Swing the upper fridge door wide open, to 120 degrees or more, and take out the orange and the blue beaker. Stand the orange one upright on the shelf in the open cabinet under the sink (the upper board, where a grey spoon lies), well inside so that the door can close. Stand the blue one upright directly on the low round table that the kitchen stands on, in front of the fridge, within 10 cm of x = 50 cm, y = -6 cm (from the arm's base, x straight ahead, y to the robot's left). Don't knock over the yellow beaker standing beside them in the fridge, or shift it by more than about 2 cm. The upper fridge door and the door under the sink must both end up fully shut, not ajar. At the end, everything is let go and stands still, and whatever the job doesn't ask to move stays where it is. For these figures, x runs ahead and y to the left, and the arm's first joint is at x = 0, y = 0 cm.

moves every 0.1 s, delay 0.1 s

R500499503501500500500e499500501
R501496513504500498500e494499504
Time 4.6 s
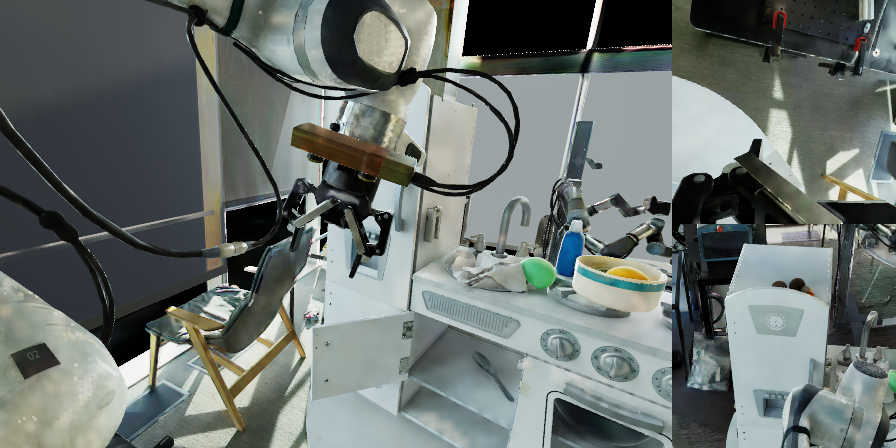C514 R495546358472596499408473528090e424472281

R502491528510501496500e488499508
R503486546515502493500e480498514
R506481559520503491500e472498521
R511478568523504488500e467498528
R517476573525505486500e465498534
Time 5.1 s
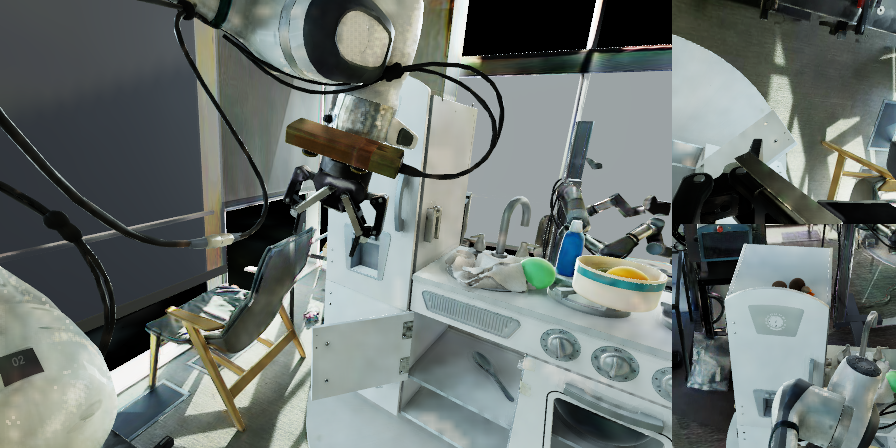C514 R496543370477597512407475527090e421472283

R524476575525506484500e464499540
R530478573525508483500e466501545
R537482568524510482500e469502549
R544486559521513482500e473503551
R549492547519514482500e477505552
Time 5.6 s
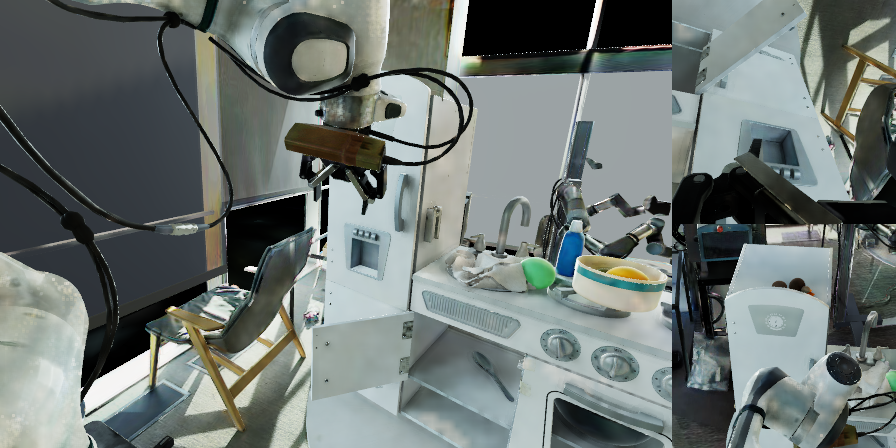C514 R503532399498590544406484528090e409472297

R551497536516515483500e482506551
R552502524513516484500e486507548
R549506513510516486500e490507544
R544508505507514488500e493507538
R536508500504512490500e495506531
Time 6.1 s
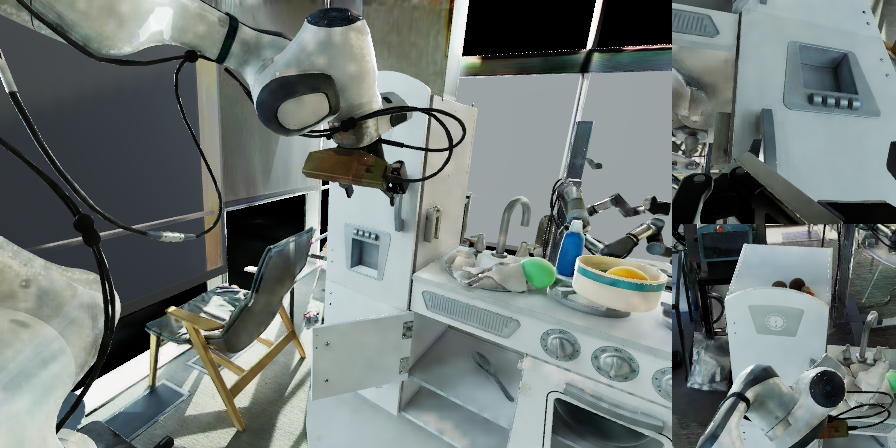C514 R521531415527575561411495546090e403473315

R526505498503508492500e497505522
R515502498501505495500e497504514
R508500498501502497500
R505499498
R504498499
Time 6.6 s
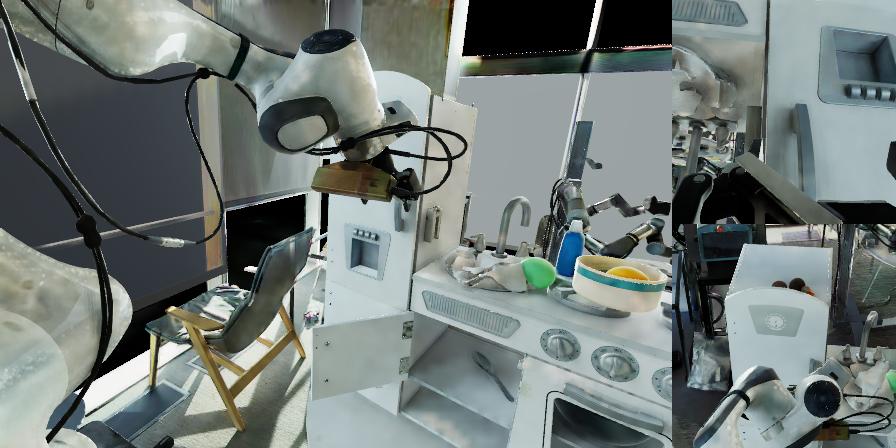C514 R528533415537571560415498553090e403474321

R504499498
R503499498
R502499499
hold
hold
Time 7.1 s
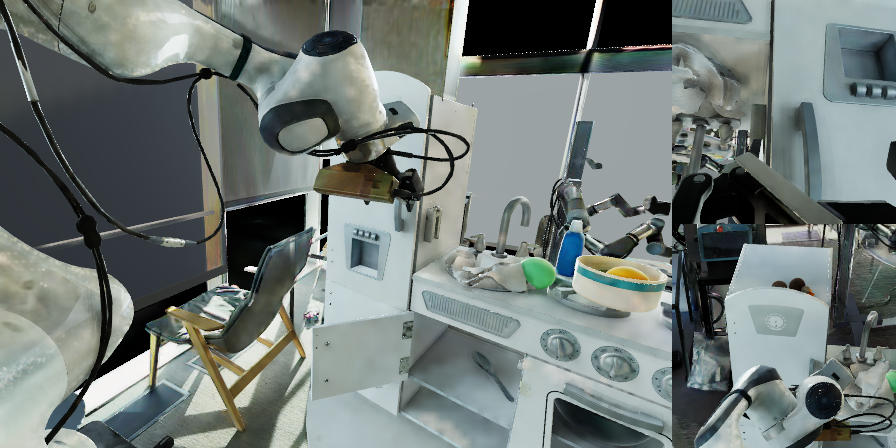C514 R529533415538570560416499554090e403474322

R499498500
hold
hold
hold
hold
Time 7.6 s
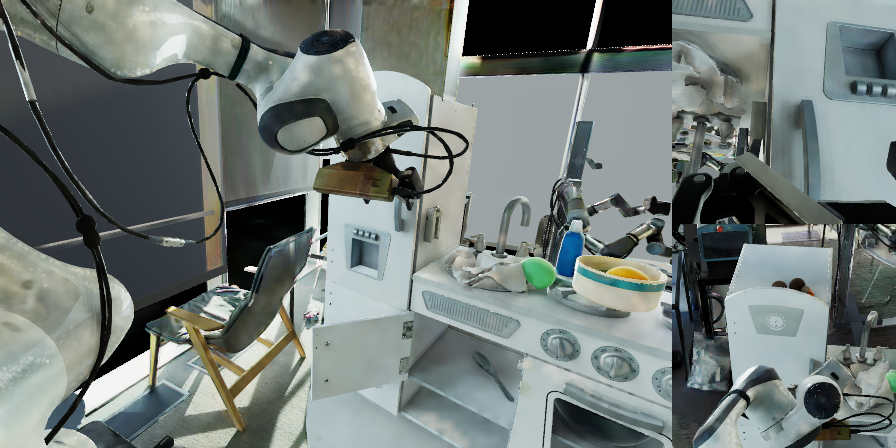C514 R529533415538570560416500554090e402475322

hold
R504501501500500500460
R508500503500500500460
R512501511500500500460
R516501519500500500460
R516500523500499500464
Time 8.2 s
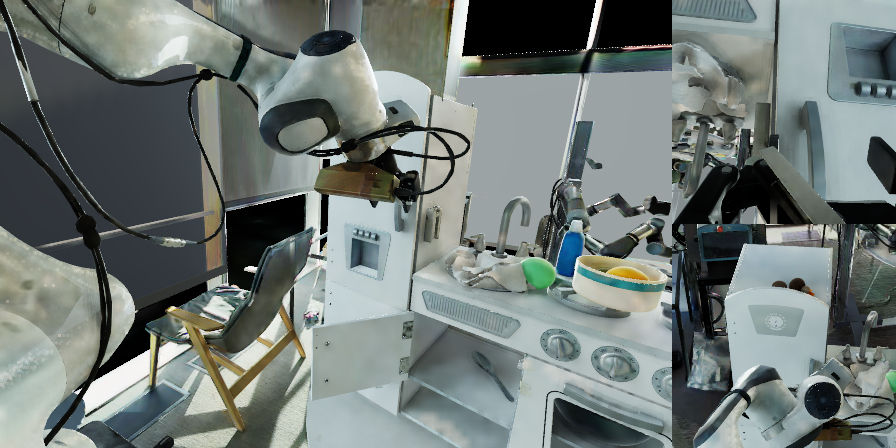C514 R530533415539570559416501554063e403475323

R516499524500499501473
R514498518500499501460
R511497512500500501460
R508497508500500501470
R506497506500500501479
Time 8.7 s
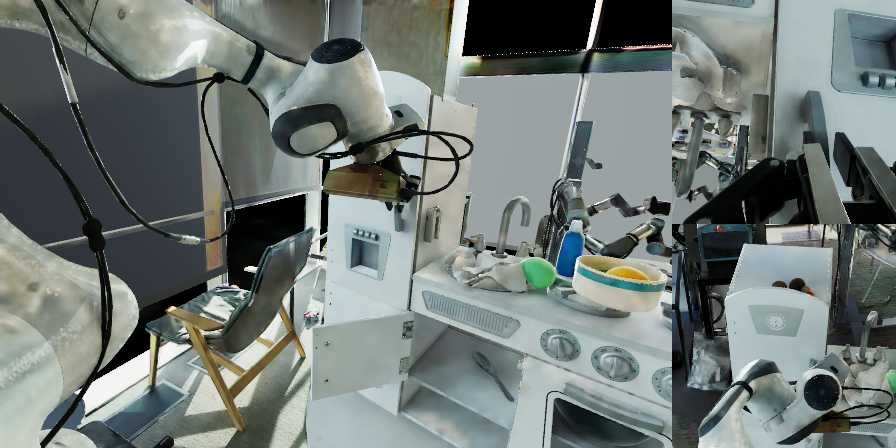C514 R533534420539570560416501554017e408473325

R504497507500500501487
R504497507500500501487
R504497506500500501487
R503497506
R501497504
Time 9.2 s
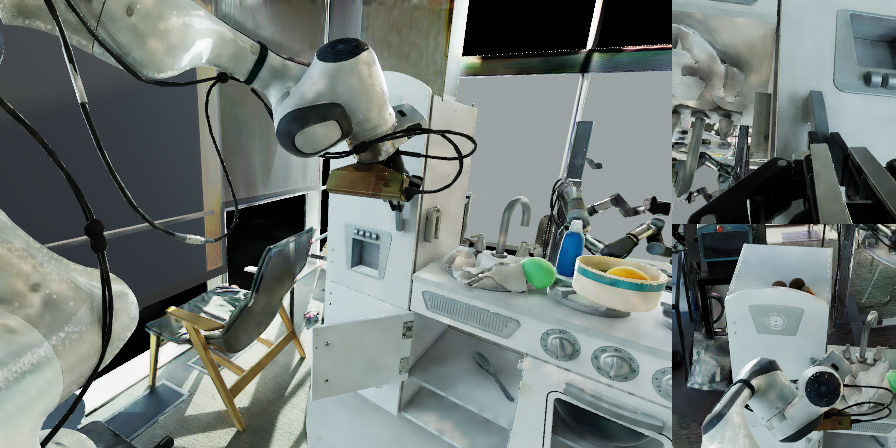C514 R535534421538571559415501553013e409473325

R500497503
R500497503
R500498503
R500498503
R500498503
R500497503
R493497498501505501490
R486497493501509501490
R469497482501519500490
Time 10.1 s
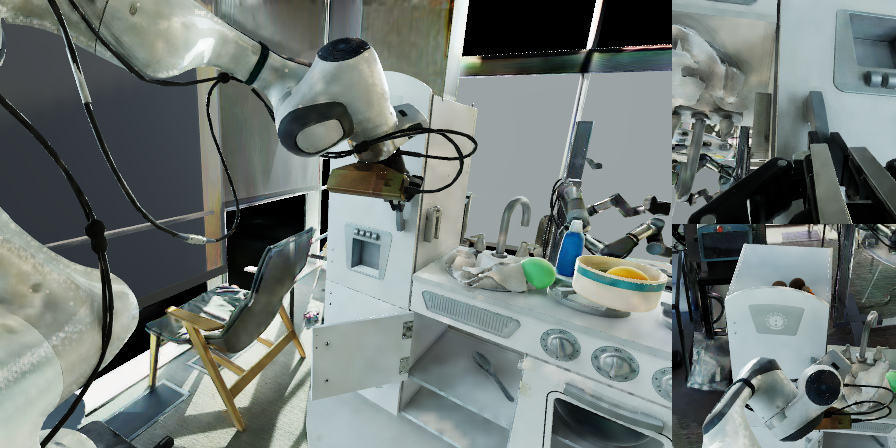C514 R535534421539571559416500555013e408473325

R452498472500527499490
R435498466499532498490
R422498465499535497490
R414497470499535497490
R409497476499534497490
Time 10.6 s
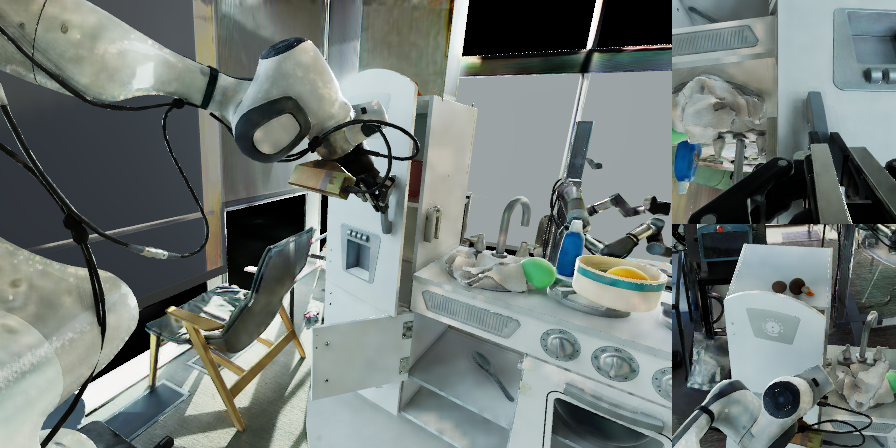C514 R523534413553572545437498578012e388485327

R407497486499531497490
R407497494500529496490
R417497502501524496490
R427497507501519497490
R450497508502511498490
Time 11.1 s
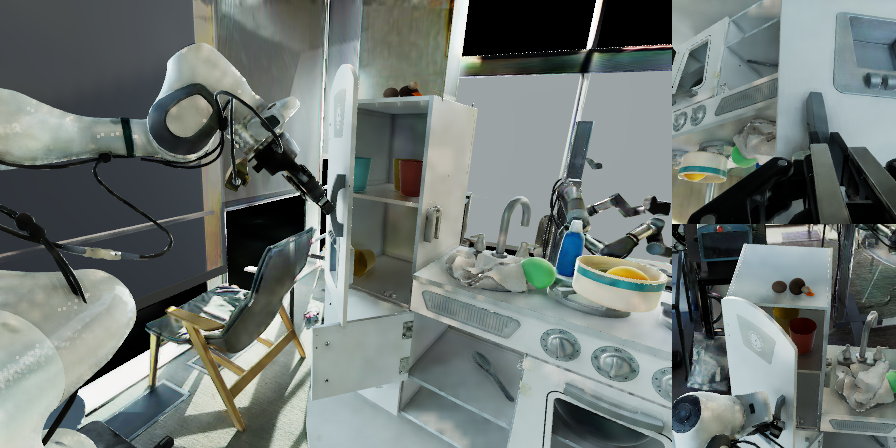C514 R496534407568571518473501596013e360517328

R470497508502505499490e491517490
R485496506501501500527e498500490
R491496505501499501527
R492496504501498502526
R494497502502498502519
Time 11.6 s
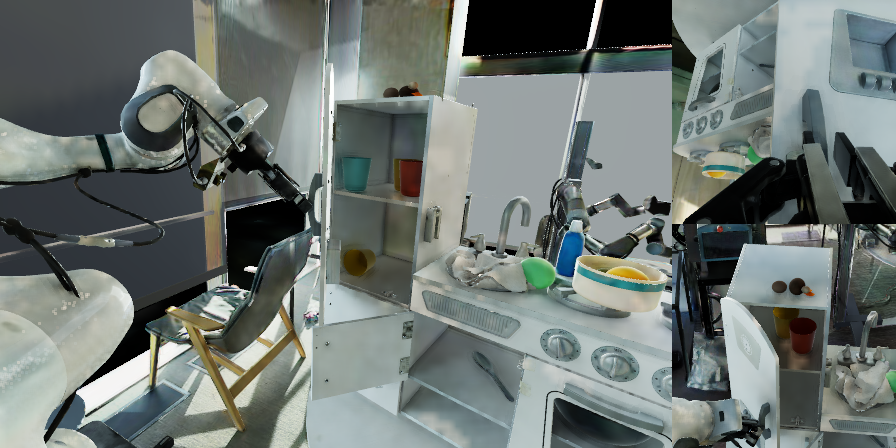C514 R487533409571569512481502598025e356526325

R484498495501495502510
R473497490501491502500
R468498470500484501487e492499430
R468500449499477501487e494503405
R492503432499471501473
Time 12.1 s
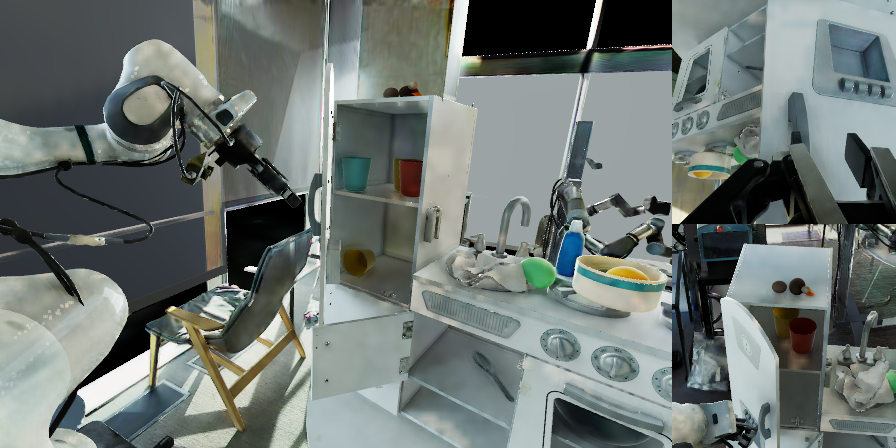C514 R482531410569570518475500597037e355525320

R517506423499468501482
R550509439498470502479
R572510458496472503489
R586510479495474503494
R592509494494475505500
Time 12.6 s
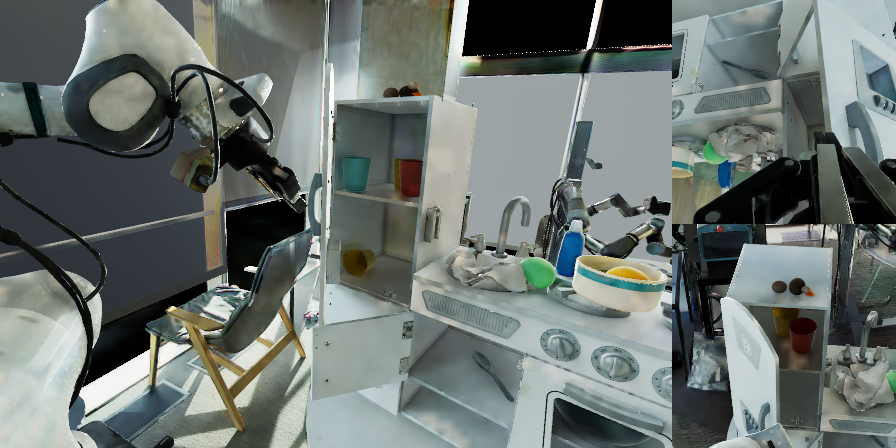C514 R489530388556572541441499581005e362513293

R593508509494475506495
R591504521494475506500
R573501544495478504500
R555499562496480502500
R530498574498483501500
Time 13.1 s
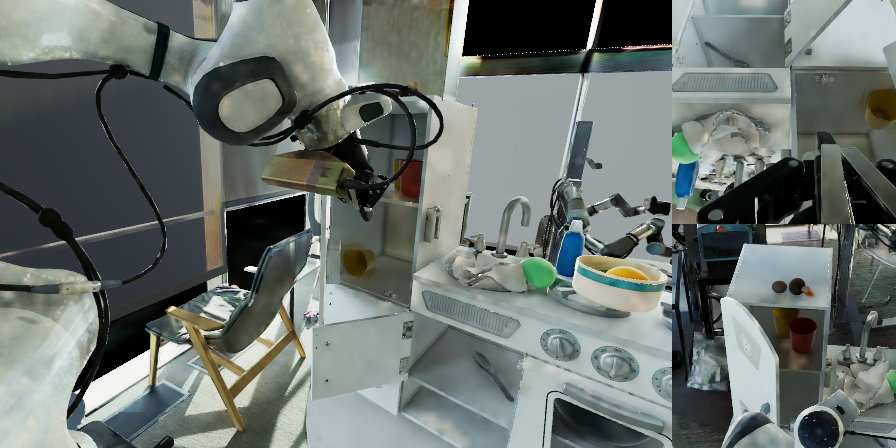C514 R518533391539578550422499562001e389481300

R510496578499485499500
R483495562499488498499
R462494544500491498499
R443493526500496498499
R431492515e447522486
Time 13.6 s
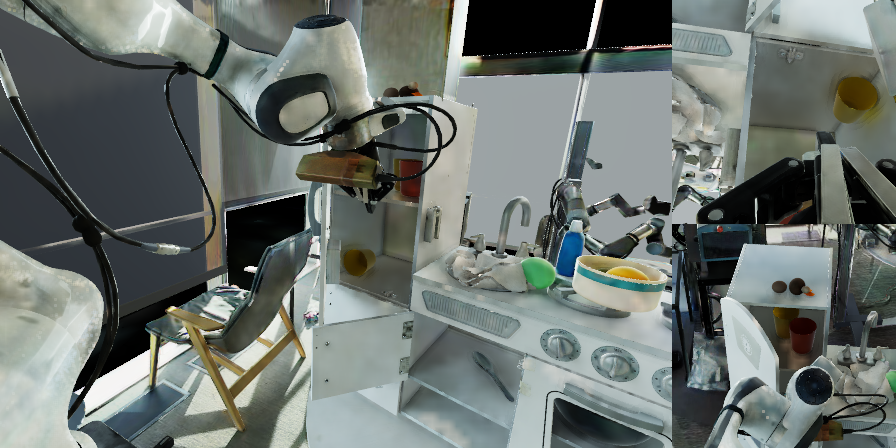C514 R518534415529579553413498549001e406472307

R422493513e438528483
R416497511500502498499
R417499516500502498499
R421500521
R430501530
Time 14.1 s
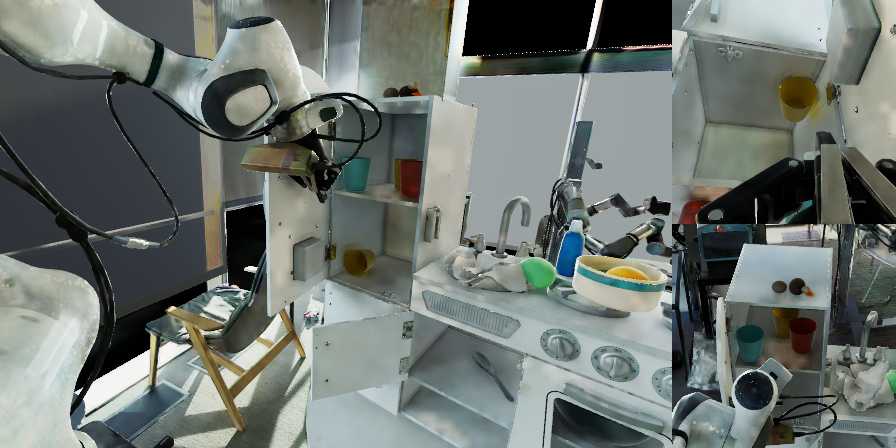C514 R492532426529579554412500548001e394477305

R437502538501501500499
R446501548
R454498557502500500499
R468497556
R479497553501500500499
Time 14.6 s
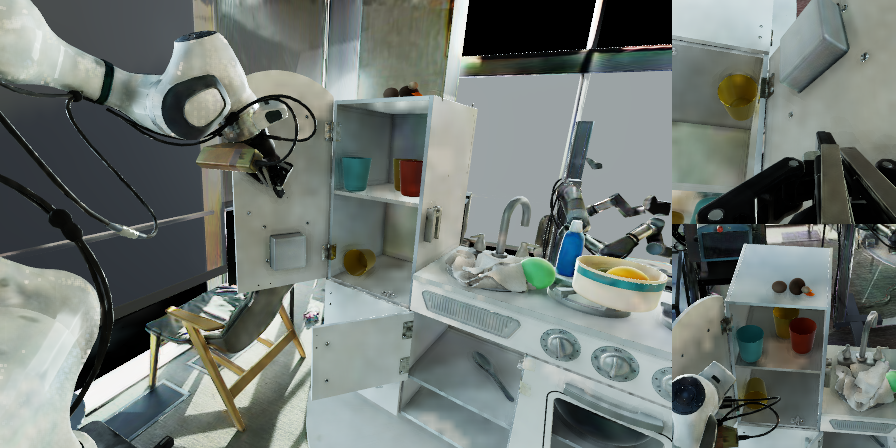C514 R468533442530579554412501548001e387481306

R492498536
R500498521
R504498509
R504499504
R503499501
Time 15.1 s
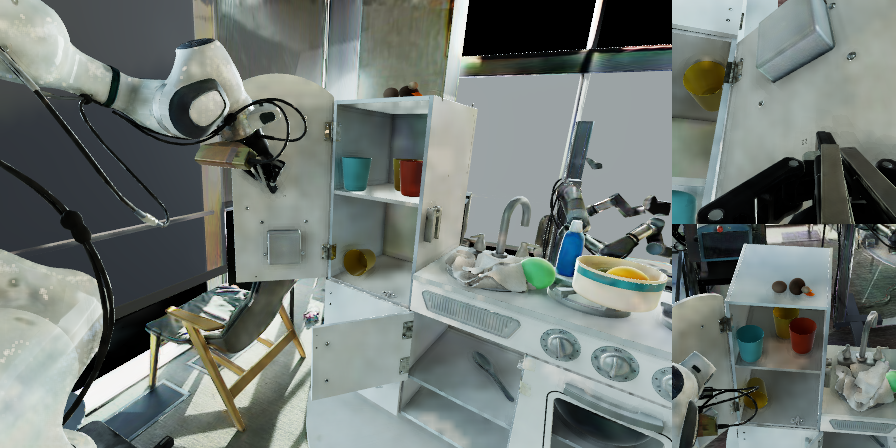C514 R463532453528579555412499547001e389480314

R503500500
R502500499
R502500499
R501499498
R501499498
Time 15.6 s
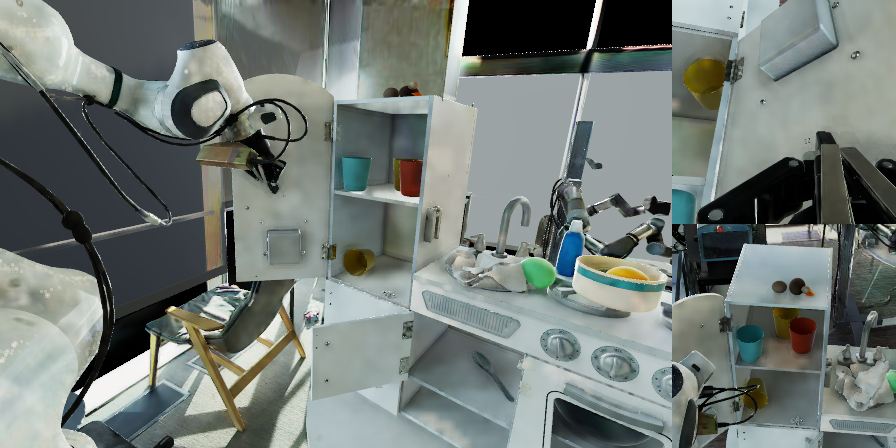C514 R464532454529579554412499547001e389480315

R500499498
R500499498
hold
R500501498
R500502498
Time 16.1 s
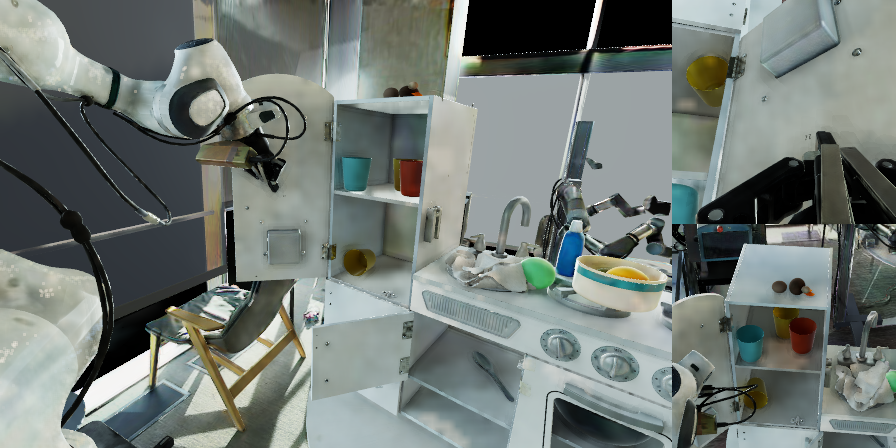C514 R464531454530578555412500548001e388481315

R500502498
R500502498
R500502498
R500502498
R500502499
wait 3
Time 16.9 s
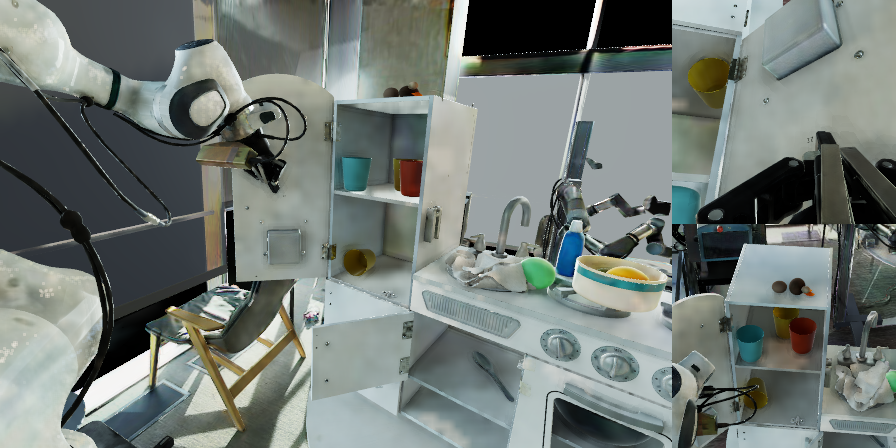C514 R464532453530578554412500548001e388481314

hold
R511491489503504498499
R522483477506508497499
R538471462510512494499
R548463452513515491499
R554459450514512490514
R557459450514509489507
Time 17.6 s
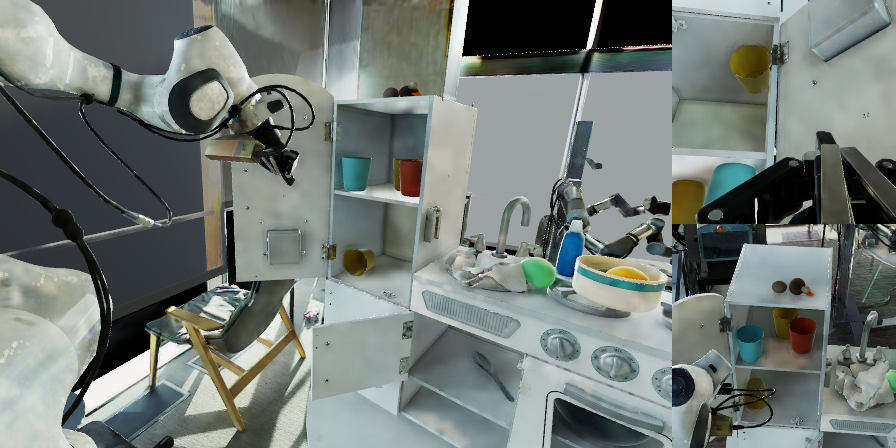C514 R477524444540573555419501558002e384483312

R561461455511503489515
R565464460509498489506
R568467468507493490520
R570470475506490491511
R566478495505490494516
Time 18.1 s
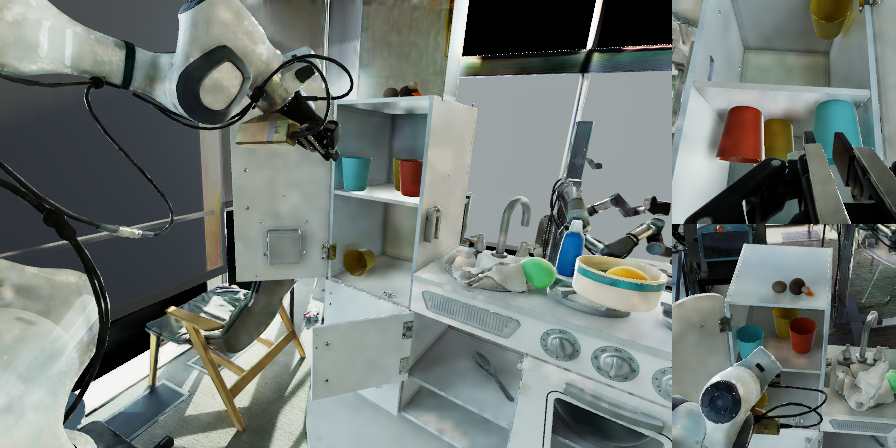C514 R501508426554559561423505563024e385483307

R564486512504490495506e565465508
R554494533503492497506
R547497546502493498500
R543500552502495499500
R542501553501496499500
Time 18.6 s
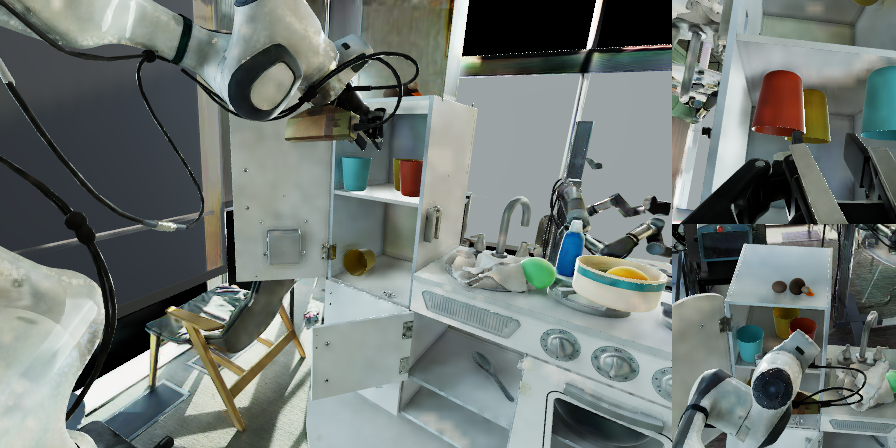C514 R520503428552554566419507559036e401474310

R541502553500497499500
R541502553
R537501548
R533500543503498501500
R524498531503498501500
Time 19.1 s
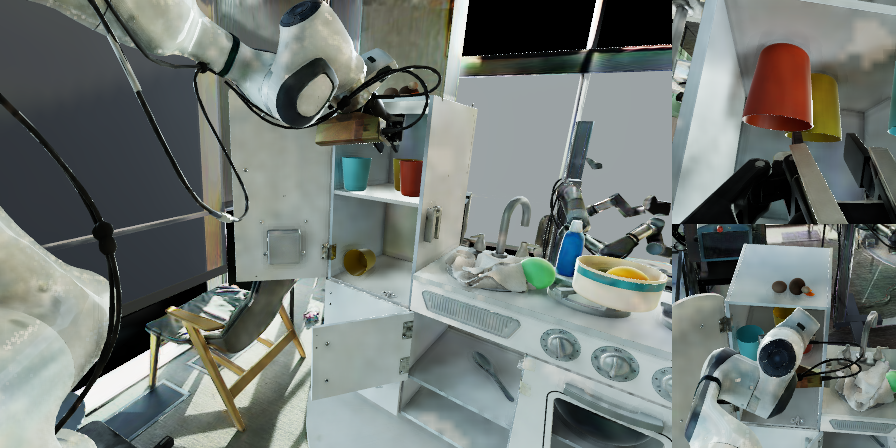C514 R532504443552555566418509557036e417470320

R516497521503499501500
R510497514503499500500
R506497510
R504498508
R503499508
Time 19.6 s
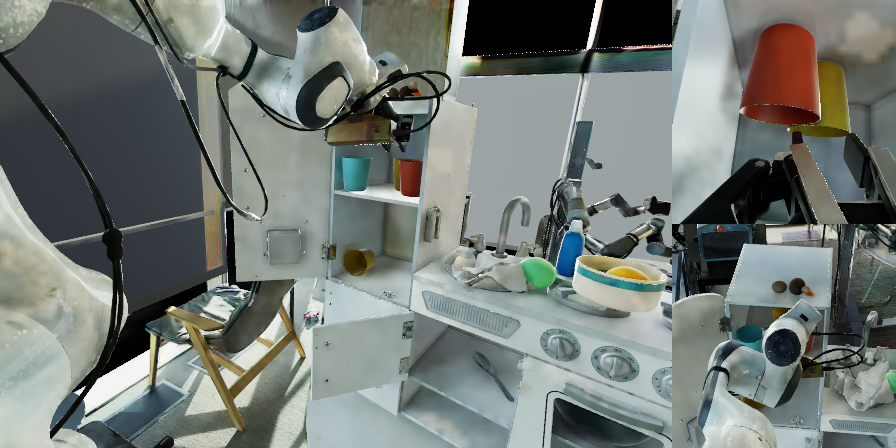C514 R536504447551554567418508556036e424469322

R503501507
R504501505
R503501502
R502500500
hold
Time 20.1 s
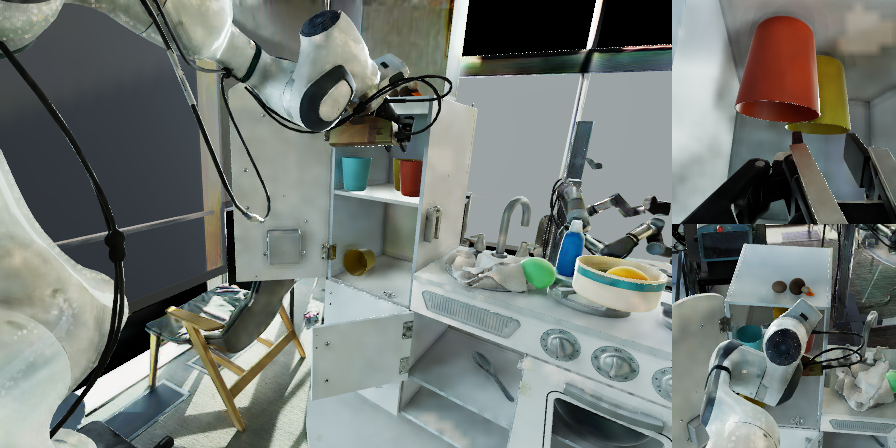C514 R537503449551553568417507556036e427469323

hold
hold
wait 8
R499501499
R499502499
R499502499
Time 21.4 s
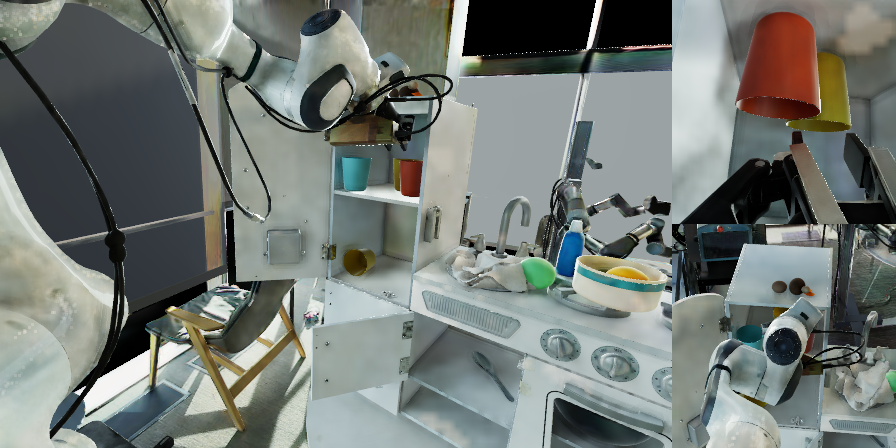C514 R537503450551552568417507556036e427469323

R499503499
R502504502
R504506506
R508508511
R513509516
R515510518
R517509519503500502500
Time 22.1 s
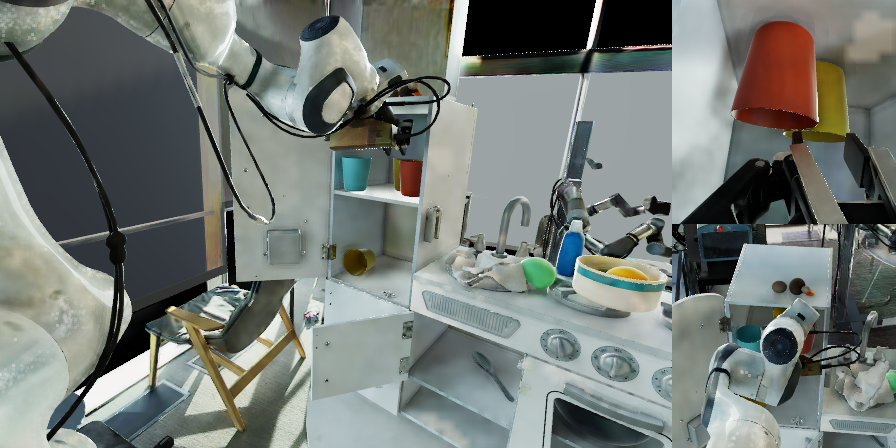C514 R537506451551554567417510555036e428469324

R515508516504500502500
R513508513504500502500
R510506511505500501500
R508504509504500501500
R506501508504500501500
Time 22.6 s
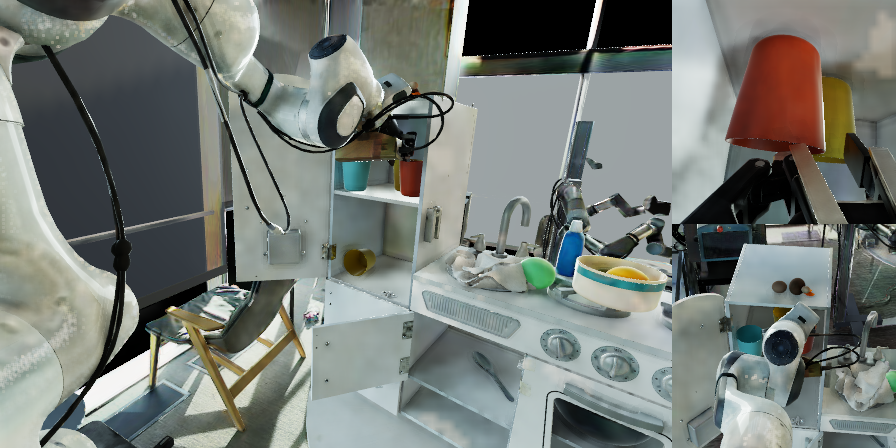C514 R540512454551555566417510555036e435470325

R505499506504500501500
R505496505504500501464
R504495504503500501464
R504495504503500501466
R504496504503500501476
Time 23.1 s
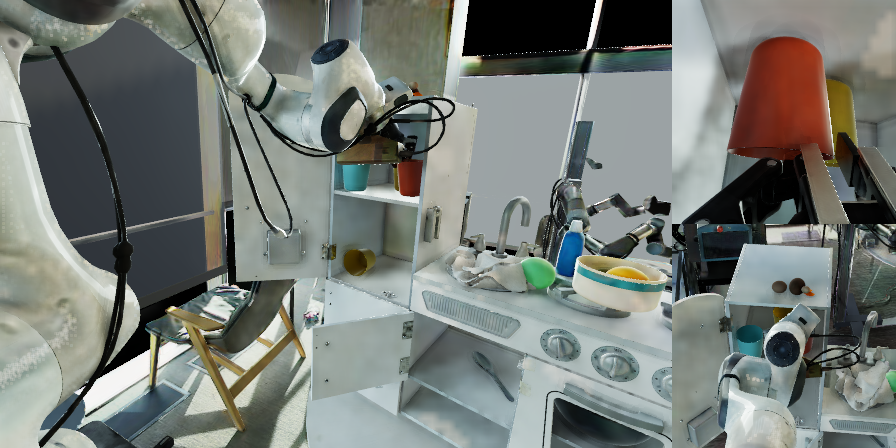C514 R541513455551554567417509555019e437470325

R503496504503500501486
R503496504503500501492
R503493502502500501492
R504489500501500501492
R504486498
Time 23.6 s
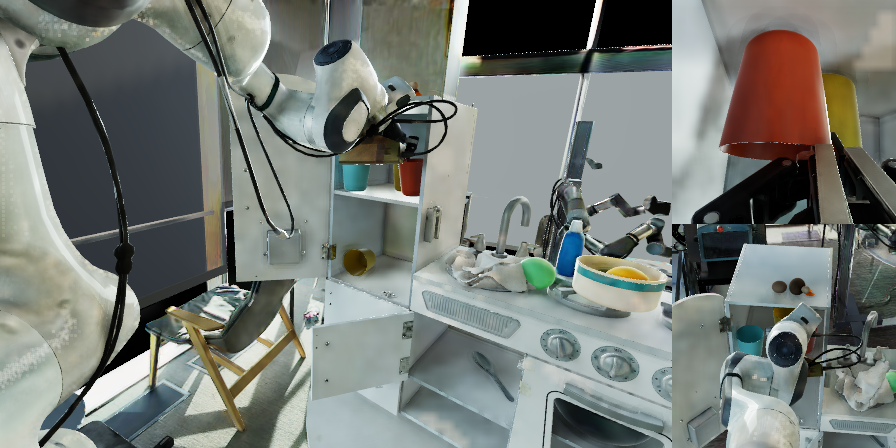C514 R542512455551553568417507556008e438470325

R504485496
R502490495
R500495496
R498498497
R497500497
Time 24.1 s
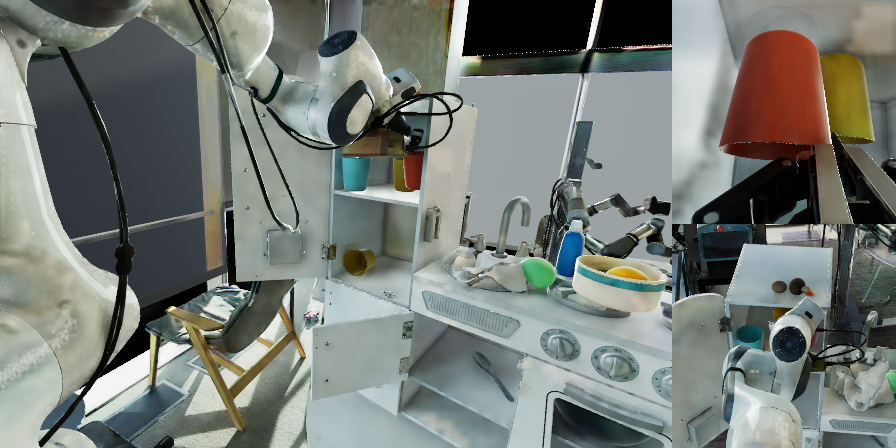C514 R544508455551552569418506557008e439470325

R496500497
R496500497
R497500498
R497499498
R498499498
